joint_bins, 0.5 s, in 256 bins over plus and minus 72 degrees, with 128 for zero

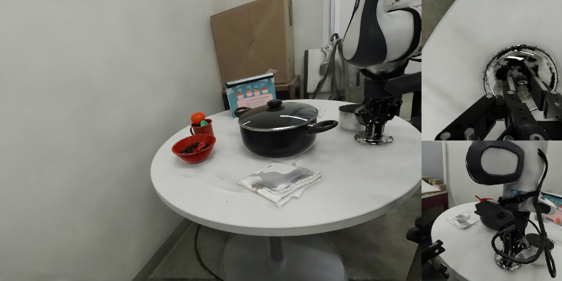R joints -22 32 -4 -143 19 177 -16, 382 -214 24, 0 0 -100, 47 88 0, 20. Camera 184 462 345, 79 -47 -40, -58 -79 -21

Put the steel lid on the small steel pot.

134 112 123 115 127 124 130 1
